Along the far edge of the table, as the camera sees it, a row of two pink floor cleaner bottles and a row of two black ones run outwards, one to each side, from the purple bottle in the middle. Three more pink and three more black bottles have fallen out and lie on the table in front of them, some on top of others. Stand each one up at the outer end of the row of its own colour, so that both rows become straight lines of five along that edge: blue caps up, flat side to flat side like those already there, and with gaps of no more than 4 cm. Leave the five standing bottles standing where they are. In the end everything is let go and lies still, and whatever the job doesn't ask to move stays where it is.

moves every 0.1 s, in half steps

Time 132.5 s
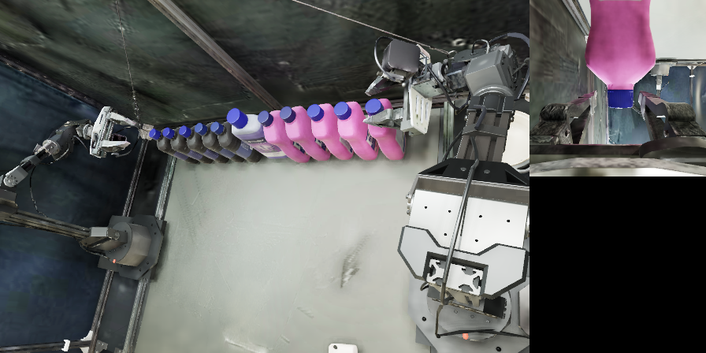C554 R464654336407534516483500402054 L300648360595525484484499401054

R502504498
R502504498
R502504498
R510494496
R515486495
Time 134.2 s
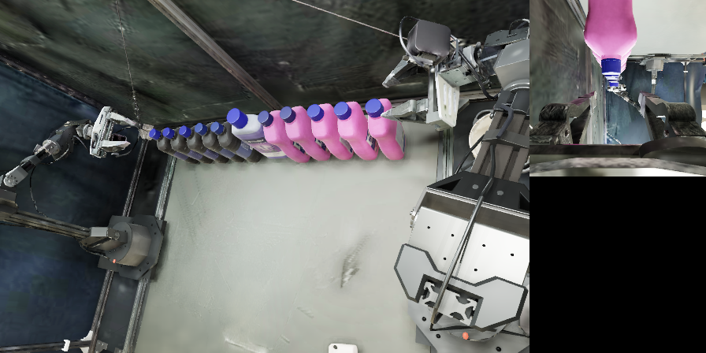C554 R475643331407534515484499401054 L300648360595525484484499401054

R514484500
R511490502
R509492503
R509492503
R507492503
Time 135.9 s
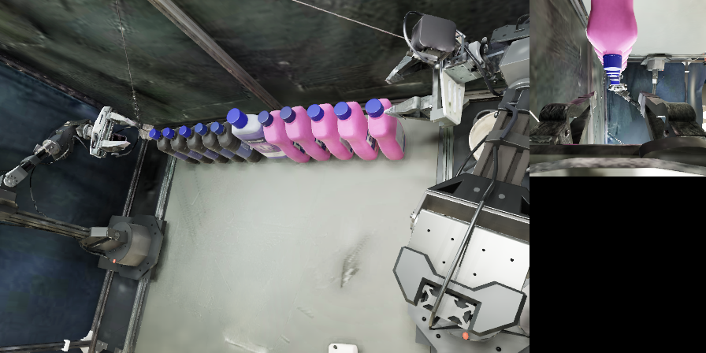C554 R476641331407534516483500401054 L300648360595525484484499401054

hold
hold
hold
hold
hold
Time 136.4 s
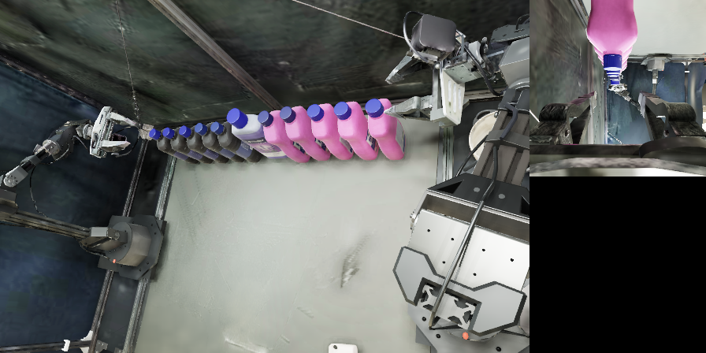C554 R476641331407534516483500401054 L300648360595525484484499401054

done
